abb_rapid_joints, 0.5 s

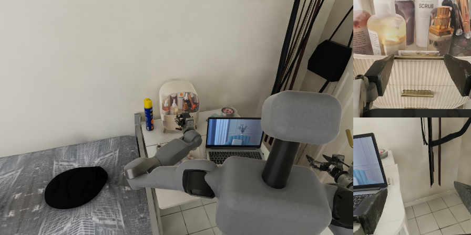R joints -98 65 73 133 39 -35 -25, 416 -338 215, 92 25 -29, 25 -97 -3, 88. L joints 32 -35 14 -105 -64 4 -57, 649 400 184, 91 37 -18, 37 -93 0, 65. Camera -441 213 1046, 77 16 -62, 20 -98 0
T_ROB_R: MoveAbsJ [-98.3,65.3,73.2,133.5,38.5,-34.7,-25.4], vmax, fine, tool0;
T_ROB_R: g_MoveTo 88.2;
T_ROB_L: MoveAbsJ [32.2,-35.4,13.7,-104.7,-63.7,3.9,-57.4], vmax, fine, tool0;
T_ROB_L: g_MoveTo 65.1;

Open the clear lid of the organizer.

T_ROB_L: MoveAbsJ [34.6,-32.8,13.4,-110.9,-64.3,3.8,-61.4], vmax, fine, tool0;
T_ROB_L: g_MoveTo 49.5;
